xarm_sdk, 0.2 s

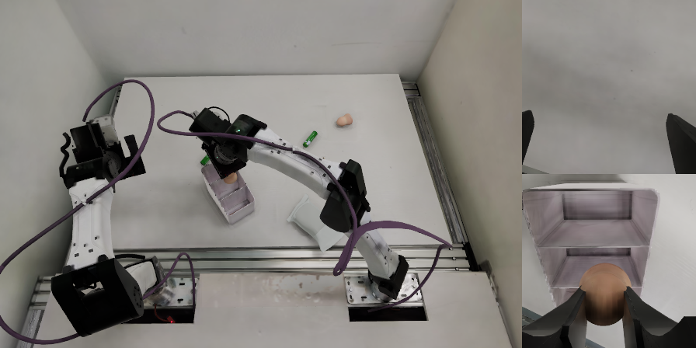R 286 117 168, 40 25 -88, 54 -84 0, 23. L 280 402 188, 65 23 -73, 30 -95 -3, 90. Camera -175 21 939, 50 0 -86, -1 -100 -1
right.set_servo_cartesian([286.2, 116.8, 168.2, 179.8, -28.0, 32.8])
right.set_gripper_position(214)
left.set_servo_cartesian([280.3, 402.0, 187.7, -177.7, -43.3, 16.1])
left.set_gripper_position(845)

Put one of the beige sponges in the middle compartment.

right.set_servo_cartesian([284.9, 113.7, 129.6, 179.9, -27.4, 33.1])
right.set_gripper_position(0)
left.set_servo_cartesian([280.2, 401.9, 187.9, -177.7, -43.3, 16.2])
